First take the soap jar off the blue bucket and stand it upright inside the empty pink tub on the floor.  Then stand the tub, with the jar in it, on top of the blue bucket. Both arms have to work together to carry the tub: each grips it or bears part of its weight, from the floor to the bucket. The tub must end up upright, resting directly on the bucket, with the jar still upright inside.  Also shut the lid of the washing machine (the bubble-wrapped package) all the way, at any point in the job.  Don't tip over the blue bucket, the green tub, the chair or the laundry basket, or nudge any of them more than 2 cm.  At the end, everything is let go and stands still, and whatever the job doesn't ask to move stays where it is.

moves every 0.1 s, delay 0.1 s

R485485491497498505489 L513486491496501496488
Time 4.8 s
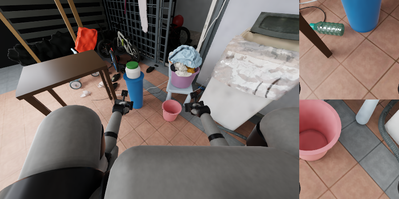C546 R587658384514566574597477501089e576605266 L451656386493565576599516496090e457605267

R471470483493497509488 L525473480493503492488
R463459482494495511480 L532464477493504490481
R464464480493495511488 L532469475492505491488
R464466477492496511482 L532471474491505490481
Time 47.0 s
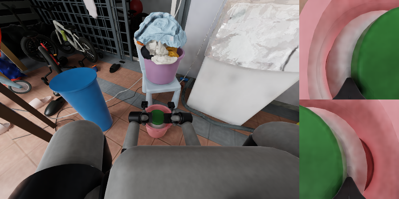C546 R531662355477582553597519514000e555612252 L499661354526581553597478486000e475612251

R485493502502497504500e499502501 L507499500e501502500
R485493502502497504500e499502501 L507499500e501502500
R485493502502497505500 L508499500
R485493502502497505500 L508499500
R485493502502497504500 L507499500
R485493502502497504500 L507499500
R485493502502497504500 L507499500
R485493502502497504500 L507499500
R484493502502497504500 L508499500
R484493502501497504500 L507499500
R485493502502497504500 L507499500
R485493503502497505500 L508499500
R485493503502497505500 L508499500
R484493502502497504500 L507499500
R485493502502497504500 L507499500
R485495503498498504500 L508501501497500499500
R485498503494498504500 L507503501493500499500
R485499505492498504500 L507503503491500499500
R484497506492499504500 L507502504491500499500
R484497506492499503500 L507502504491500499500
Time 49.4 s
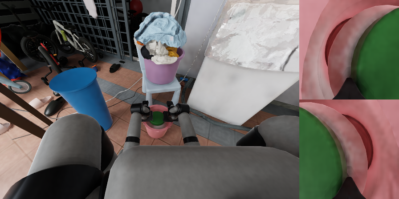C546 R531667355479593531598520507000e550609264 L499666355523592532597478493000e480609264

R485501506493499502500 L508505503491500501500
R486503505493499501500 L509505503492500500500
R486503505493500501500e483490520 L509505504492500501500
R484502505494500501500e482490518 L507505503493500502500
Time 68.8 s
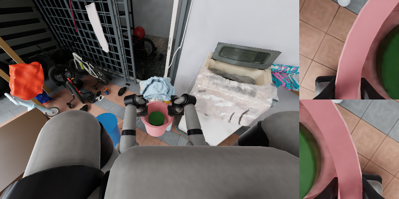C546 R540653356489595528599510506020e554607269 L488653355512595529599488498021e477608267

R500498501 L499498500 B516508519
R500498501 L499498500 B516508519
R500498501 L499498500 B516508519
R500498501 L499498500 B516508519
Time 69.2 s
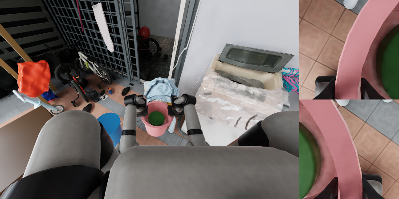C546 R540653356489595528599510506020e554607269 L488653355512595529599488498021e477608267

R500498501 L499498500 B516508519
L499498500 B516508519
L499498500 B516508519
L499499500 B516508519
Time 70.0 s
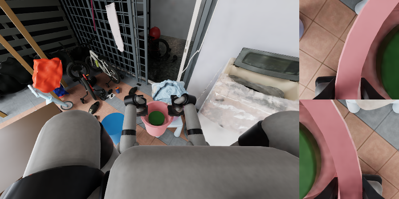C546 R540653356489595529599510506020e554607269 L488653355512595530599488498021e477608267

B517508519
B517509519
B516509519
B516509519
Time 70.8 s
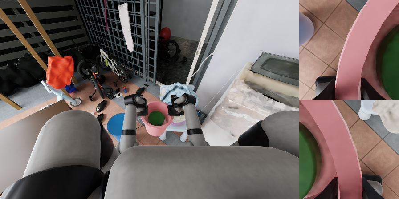C546 R540653356489595528599510506020e554607269 L488653355512595530599489498021e477608267

B516508519
B516508519
B517508519
B517508519
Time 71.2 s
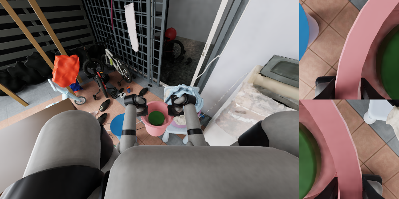C546 R540653356489595528599510506020e554607269 L488653355512595530599489498021e477608267

L499498500 B517508519
L499498500 B516508519
B516508519
B516508519
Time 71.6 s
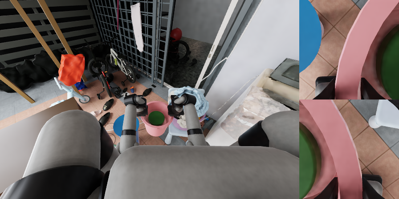C546 R540653356488595528599510506020e554607269 L488653355512595530599489498021e477608267

L499498500 B516508519
B516508519
B516508519
B516508519
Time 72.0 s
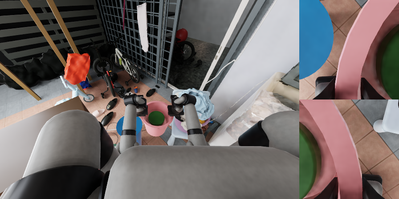C546 R540653356488595528599510506020e554607269 L488653355512595530599489498021e477608267

B516508519
B517508519
B517508519
B517508519
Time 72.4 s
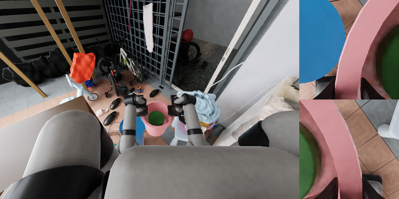C546 R540653356488595528599510506020e554607269 L488653355512595530599489498021e477608267

B517508519
L499498500 B516508519
B516508519
B512505514
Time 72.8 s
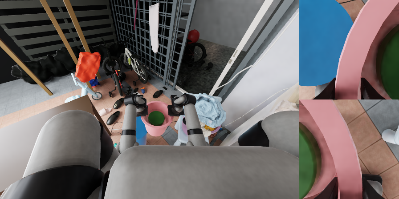C546 R540653356488595528599510506020e554607268 L488653355512595530599489498021e478608267

B508503508
hold
hold
hold
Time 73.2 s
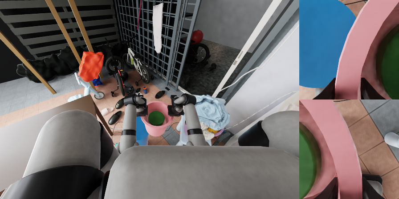C546 R540653356488595528599510506020e553607269 L488653355512595530599488498021e477608267

hold
R483499506500497500490 L482498501500497501490
R466499513500494500490 L466498502500494501490
R457497517501493499490 L456497503500492501490
R459494517501494499490 L459494505501493501490
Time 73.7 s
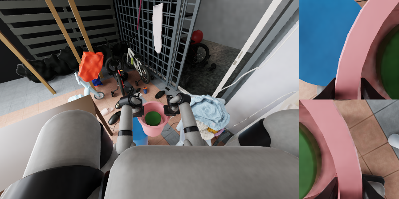C546 R529654359487595526599510513020e551605273 L477655355510595529599488505021e474608267

R461494515501494500490 L462493504501494501490
R463496512501494500490 L463495501501494501490
R465496508501494499490e477489509 L465497497501494501490
R466496506501494499490e475489507 L467497495501495500490
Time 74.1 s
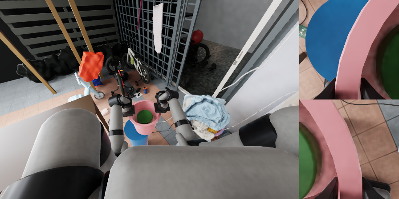C546 R514654363483595526597511522020e544601279 L463654355506595530598490514021e468608267

R466496504501495499490 L468497494501495499490
R467497503500495499490 L469498493501495499490
R474501503501495499490 L476503494501496499490
R480503504501496498490 L482506497501497499490
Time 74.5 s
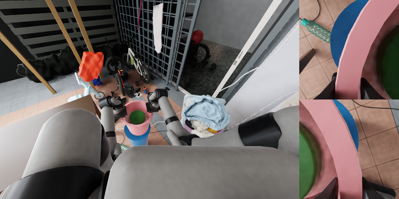C546 R500655364481595524595512529020e537597282 L450654351502595530597492521021e463608265

R492507503501498498490e489494501 L493511499501499497490
R499510503e490497498 L500514501502500496490
R502510502 L503513502502501496490e504500497
R503510500 L504512502502501496490e506501499
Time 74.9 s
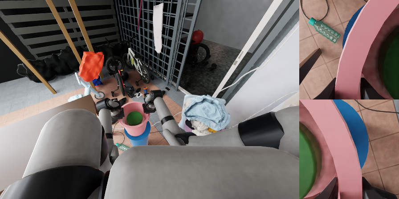C546 R497659365480595525594512531020e535596283 L446659351500595530597493523021e462608264

R505507500 L505508503502501496490
R505505501 L506507503502501495490
R505504502 L506507503502501495490
R504504503 L505507503502501495490
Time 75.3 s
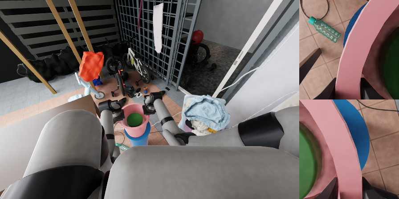C546 R497663364480595524594512531020e535596283 L446662350499596529597493524020e463608263

R504502503 L506504503502502495490
R504498503 L506501504502502495490
R504498503 L506500503502502495490e503499500
R505497503 L506500504502502495490e503499500
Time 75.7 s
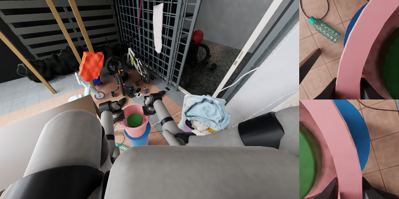C546 R497664364480595524594512531020e535596283 L446663351500596530597493524020e463608263

R505497502 L506500503502501496490
R505497502 L506500503502501495490
R504497502 L506500503502501495490
R504497502 L506499503502501495490
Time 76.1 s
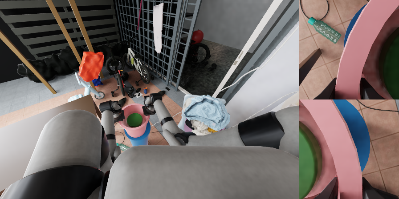C546 R497664364480595524594512530020e535596283 L446663351499596530597493524020e464608263

R505497502 L506500503502501495490
R505497502 L506500503502501495490
R504497502 L506500503502501495490
R504497502 L506500503502501495490
R505497502 L506500503502501495490
R505498502501500497535 L506500503502501495535
R505497502501500497535 L506500503502501495535
R504498501501500498529 L508500503502502495529
R497504493498500500509 L518500505502503492509
R496506491 L515499504502502494500
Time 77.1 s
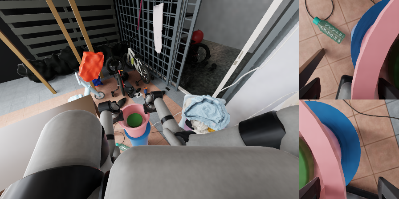C546 R499661368483594528595509530052e535595284 L444663350499595530597493525053e463608263

R497504493 L510499503502502496500
R498502496 L507499502
R498489498 L504488501
R499477499 L502476501
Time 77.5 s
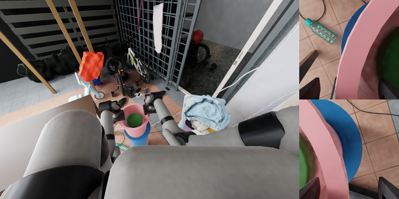C546 R499662365483595525595509530052e534595283 L446662351502595531597490523053e463608263

R499458501 L502461501
R498448502 L499453502504500500500
R496464503 L495465502500500502500
R521480505502499499500 L497480498
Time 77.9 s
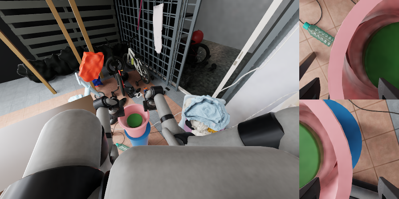C546 R499650366483595526595509529052e536596283 L447650352503594534597489522053e461608264

R545485509503498497500 L499485497
R563487512503498496507 L499487499
R563486513503498496507 L500495498
R561489513503498496506 L500499498
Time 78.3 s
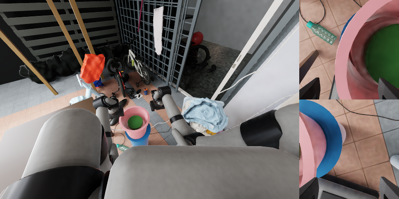C546 R517651370485594529594505533058e548598283 L447652352503595532597489523053e461607264

R561495511502498495500
R562498510502498495500
R562497511503497496500
R562496513503497496505
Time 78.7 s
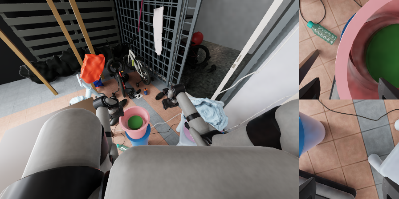C546 R540651373489594531593499536060e565596284 L446652352502595532597490523053e461607264

R563496512503497496505
R561496512503497496506
R562498509502498496500
R563499507501498496500
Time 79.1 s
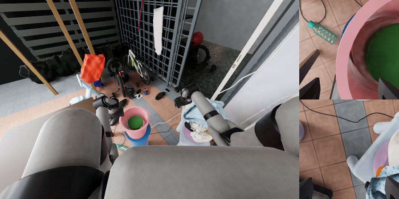C546 R564650378492594535591493540066e581590284 L446652352502595532597490523053e461607264

R563497507501497496500
R562496507501497495500
R562496506501498495500
R562496504501498496506
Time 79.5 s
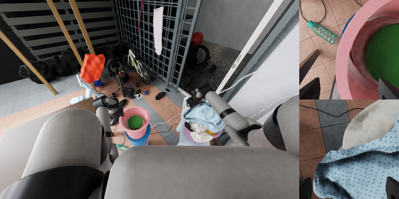C546 R587651380496593535589488544067e592583284 L446652352502595532597490523053e461607265

R564496503501497495506
R562489502501497495506
R558482501500498495500
R554468501501498495500
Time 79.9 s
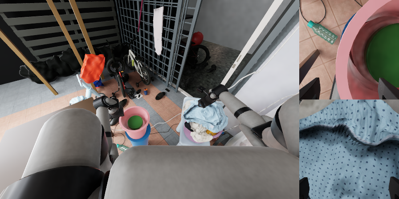C546 R610649381499594535586483547074e600576283 L446652352502595532597490523053e461607265

R550459500501498495500
R549455499500498495500
R547454499500497496500e519466497
R547455497500497496505
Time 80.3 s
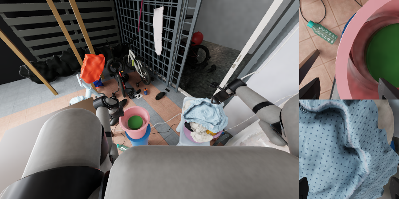C546 R629634381504593536584477550074e607566281 L446652352502595532597490523053e461607265

R550458493499498495505
R547459490499498495505
R546458489499498495500
R546457487498499495500
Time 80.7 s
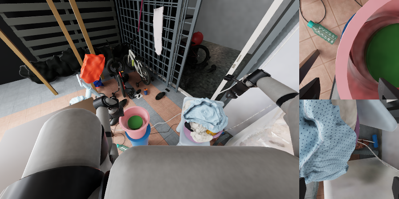C546 R646620377508594534580474554079e613555279 L446652352502595532597490523053e461607265

R545453488498499495500
R543451487499499495500
R542451484499499495500
R544460478497499494506
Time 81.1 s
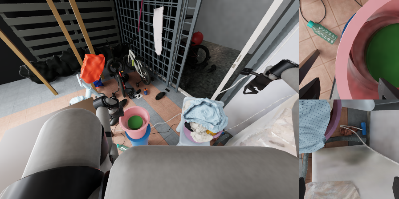C546 R663603372513594532578471556079e616546276 L446652352502595532597490523053e461607265

R546468474497499494506
R542469471497500494506
R539467469496501494500
R532458471496500495500
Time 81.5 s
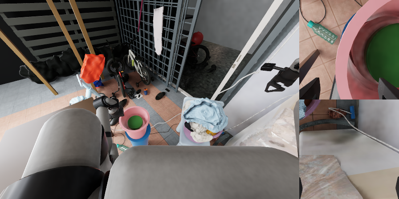C546 R679591361520594528575467558086e619538272 L446652352502595532597490523053e461607265

R528452472496501495500
R525444473497501495500
R523443472497501495500
R513465482498500497500
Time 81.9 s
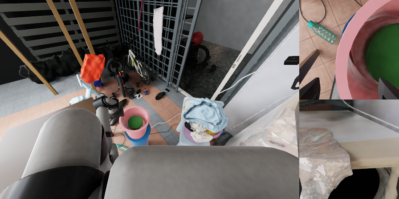C546 R689573350526594522574466559087e620530268 L446652352502595532597490523053e461607265

R505485494
R500497499
R498502500
R498501500
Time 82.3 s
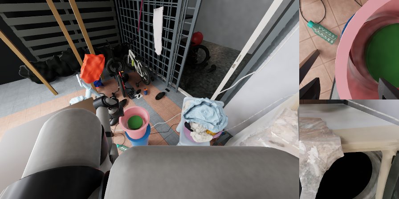C546 R691567349528593523573464558087e621526266 L446652352502595532597490523053e461607264

R498501501
hold
hold
hold
hold
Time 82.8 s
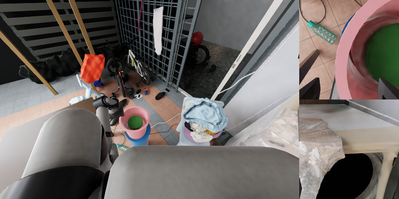C546 R691568349527594523573465559087e621527266 L446652352502595532597490523053e462607265

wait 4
B501496499
B501491499
B502486499
B502483498
B502481498
B502481498
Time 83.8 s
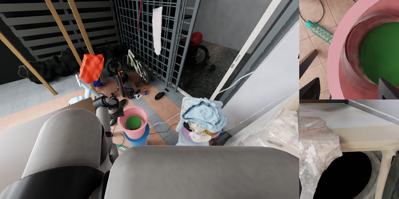C546 R691568349527594523573465559087e621527266 L446652352502595532597490523053e461607264

B502481498
B502481498
B502481498
B502481498
